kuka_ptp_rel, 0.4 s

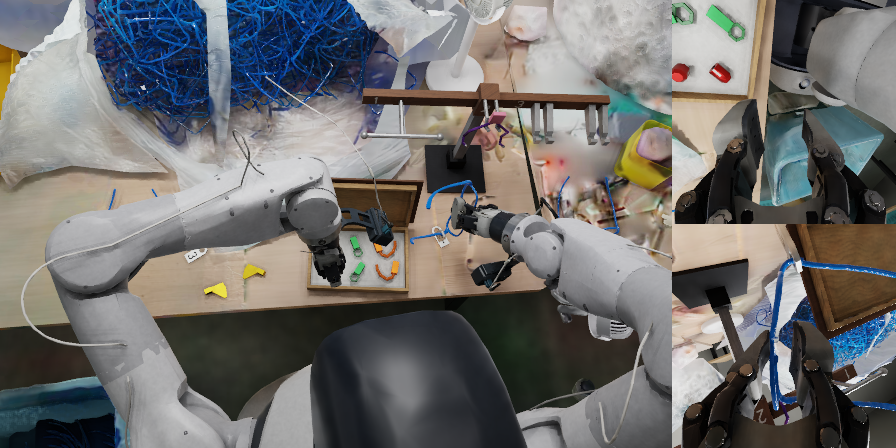R joints -112 75 85 -126 -107 20 5, 436 -177 152, 54 48 -69, -28 87 39, 17. L joints -16 -58 18 -103 -31 -14 -74, 303 60 139, -29 -17 -94, -91 -25 33, 34. Camera 45 54 1144, 34 0 -94, 2 -100 0

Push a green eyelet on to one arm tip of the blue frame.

R: PTP_REL {A1 -0.01, A2 0.00, A3 -0.09, A4 0.01, A5 -0.13, A6 0.00, A7 -0.07}
R: GRIP(0.0)
L: PTP_REL {A1 -1.25, A2 -5.01, A3 1.06, A4 1.37, A5 7.64, A6 -10.40, A7 1.22}
L: GRIP(35.6)
